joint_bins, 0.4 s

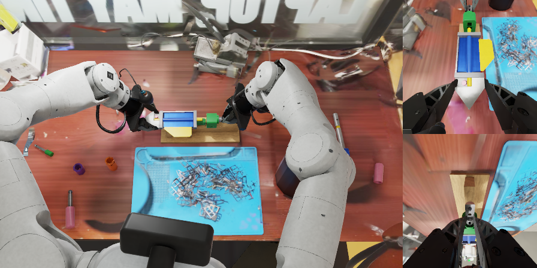R joints -3 -78 -43 -39 -116 8 -61, 529 -39 88, -9 49 -87, -98 -18 0, 16. L joints -7 -50 48 -72 -66 2 -41, 491 169 87, 10 -50 -86, -98 -19 0, 59. Camera 0 -62 1121, 41 7 -91, 17 -98 0

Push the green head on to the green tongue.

128 127 128 127 128 127 129 0 128 128 128 128 128 128 128 56
